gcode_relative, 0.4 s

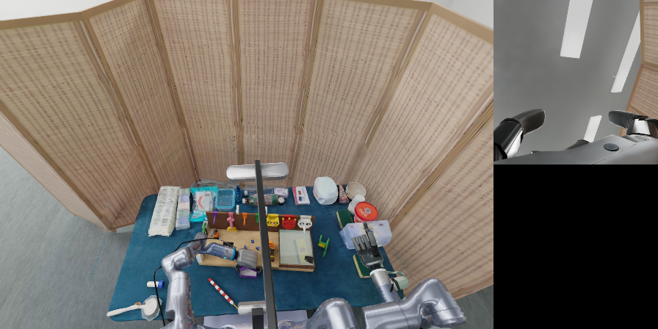R 320 -452 397, 54 2 84, 82 -23 -52, 67, tips -16 86 133, -23 145 135, -28 81 85, -45 82 78, -63 85 73. L 325 22 24, -23 4 -97, -12 -99 -2, 84, tips 0 74 139, 11 150 148, 16 84 79, 34 90 74, 51 88 66. Camera -105 22 1252, 69 -2 -73, -5 -100 -2

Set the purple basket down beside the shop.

T1 G91 G1 X0.0 Y0.0 Z0.0 A0.0 B0.0 C0.0 S73.0
T2 G91 G1 X-0.7 Y0.1 Z0.3 A0.0 B0.1 C0.0 S86.5
